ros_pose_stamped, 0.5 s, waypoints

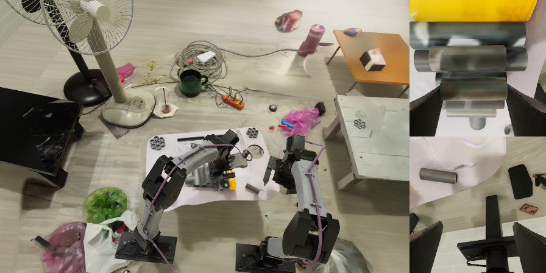R 246 -256 128, 15 -1 -99, -30 -95 -3, 86. L 311 -8 61, 5 -21 -98, -98 -22 0, 73. Camera -110 21 985, 55 3 -84, 9 -100 2
right_pose: {position: {x: 0.2463, y: -0.2563, z: 0.1277}, orientation: {x: -0.986, y: 0.151, z: -0.073, w: 0.004}}
right_gripper: {position: 0.0864}
left_pose: {position: {x: 0.3108, y: -0.0081, z: 0.0614}, orientation: {x: 0.777, y: -0.620, z: 0.085, w: 0.068}}
left_gripper: {position: 0.0734}

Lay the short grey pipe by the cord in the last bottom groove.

right_pose: {position: {x: 0.2465, y: -0.2558, z: 0.1272}, orientation: {x: -0.986, y: 0.152, z: -0.075, w: 0.003}}
right_gripper: {position: 0.0867}
left_pose: {position: {x: 0.3150, y: -0.0097, z: 0.0574}, orientation: {x: 0.777, y: -0.621, z: 0.081, w: 0.065}}
left_gripper: {position: 0.0325}
